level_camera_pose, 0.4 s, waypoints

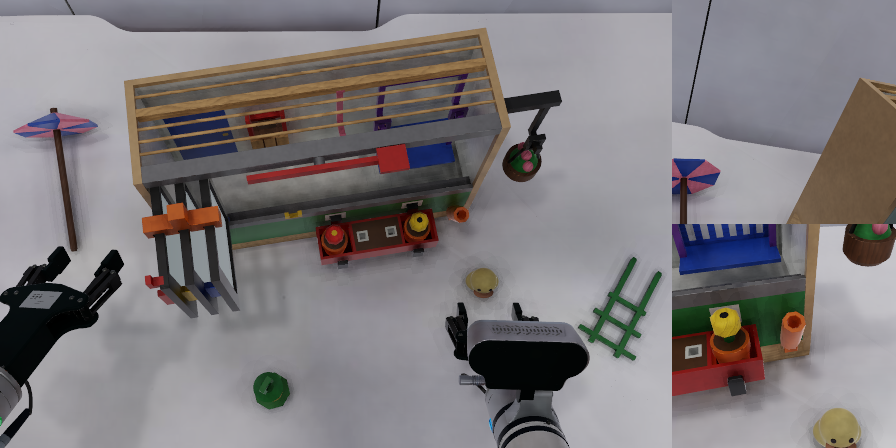R 165 825 150, 0 73 69, 100 0 0, 53. L -236 678 171, 30 50 81, 93 -33 -14, 53. Camera 868, 0 96 30, 100 0 0
R541706287500573569600500500053 L441669293530550581593467486053

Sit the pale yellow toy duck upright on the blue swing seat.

R541713297500570571600500499054 L441669293530550581593467486054
